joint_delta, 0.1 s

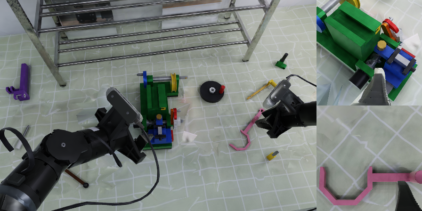R joints -13 96 -48 48 37 -89, 344 -281 51, 37 33 -87, 64 -76 -2, 30. L joints -21 83 -51 -57 30 76, 318 70 161, 42 -61 -68, -83 -55 -2, 60. Camera 92 59 676, 47 -7 -88, -14 -99 0

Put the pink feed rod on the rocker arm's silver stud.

R510519507530470471499 L500500500500500499499
